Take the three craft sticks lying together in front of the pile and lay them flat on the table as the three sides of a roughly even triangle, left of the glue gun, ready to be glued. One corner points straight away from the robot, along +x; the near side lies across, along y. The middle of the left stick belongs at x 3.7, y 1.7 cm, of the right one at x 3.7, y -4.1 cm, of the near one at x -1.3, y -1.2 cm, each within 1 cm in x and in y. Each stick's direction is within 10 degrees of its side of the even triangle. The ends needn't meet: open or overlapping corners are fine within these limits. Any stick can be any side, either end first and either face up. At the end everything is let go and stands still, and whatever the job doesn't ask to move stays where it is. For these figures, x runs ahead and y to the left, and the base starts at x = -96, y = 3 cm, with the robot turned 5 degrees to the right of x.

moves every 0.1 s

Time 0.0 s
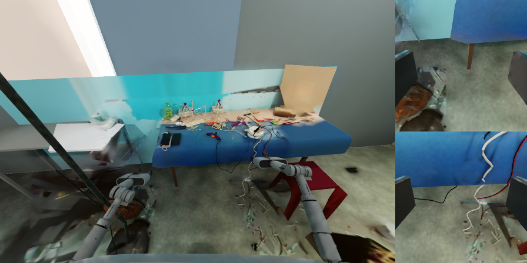C536 R600673411500560580600499500087e604647264 L405689400504561579600498496088e392652252 E500537

L500496495495502501500
R498501500 L498490491489504502500
R498501500 L499481488485507504500
L499477485481509505500
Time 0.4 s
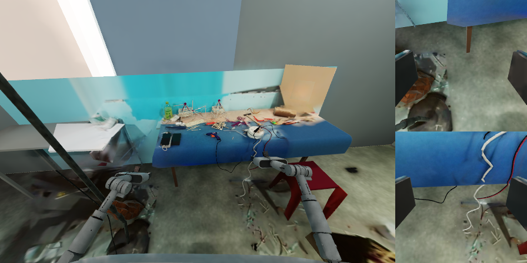C536 R600673412500560580600499500087e604647264 L405686394507576565599501488088e385649260 E500537

L498472483478511506500
R498500500 L498469482477511506500
L499468483476511506500
L500469483476512506500
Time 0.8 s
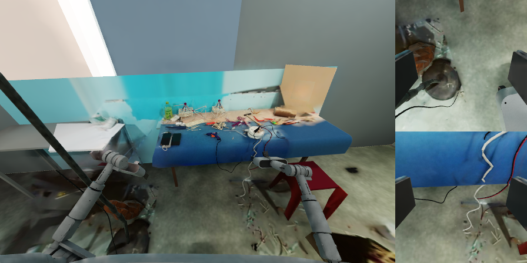C536 R600673412500560580600499500087e604647264 L405676384506595531596503471088e379640284 E500537

L499470485478511505500
L499473485479510505500
L500478489484507504500
L501482492488505503500
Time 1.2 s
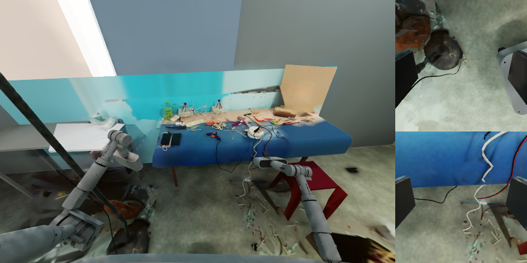C536 R600673412500560580600499500087e604647264 L404666378500600504591501458088e379629301 E500537

L500490495494503501500
L500497500
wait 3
B505500495
B510501490
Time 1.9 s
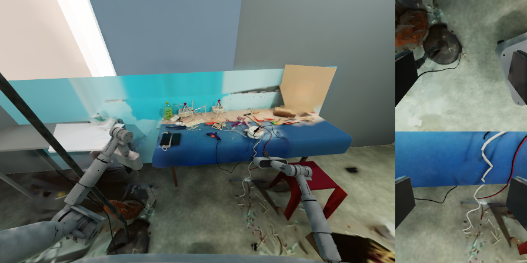C536 R600673412501560580600499500087e604647264 L405665377500600500590500456088e380627305 E500537

B515501486
B518501484
B519502482
B519502481
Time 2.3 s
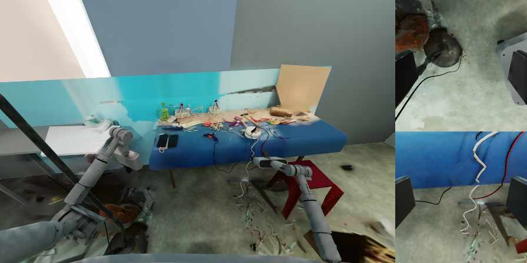C537 R602677410499560580600499501087e608652263 L407669373500600500591500458088e383631300 E500537

B519502481
B520502481
B520502481
B520502481
